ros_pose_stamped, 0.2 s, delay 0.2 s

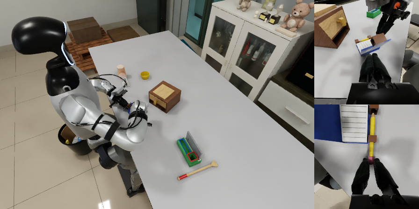R 225 -83 12, 19 27 -94, 82 -57 0, 11. L 204 43 36, 45 -79 -42, -87 -50 0, 0. Camera 63 -555 719, 31 59 -74, 89 -46 0
right_pose: {position: {x: 0.2255, y: -0.0826, z: 0.0122}, orientation: {x: -0.873, y: -0.457, z: -0.149, w: 0.077}}
right_gripper: {position: 0.0109}
left_pose: {position: {x: 0.2038, y: 0.0427, z: 0.0363}, orientation: {x: 0.729, y: -0.422, z: 0.465, w: 0.272}}
left_gripper: {position: 0.0000}

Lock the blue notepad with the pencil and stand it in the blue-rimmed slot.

right_pose: {position: {x: 0.2121, y: -0.1017, z: 0.0120}, orientation: {x: -0.873, y: -0.458, z: -0.147, w: 0.077}}
right_gripper: {position: 0.0000}
left_pose: {position: {x: 0.2034, y: 0.0438, z: 0.0340}, orientation: {x: 0.730, y: -0.422, z: 0.465, w: 0.269}}
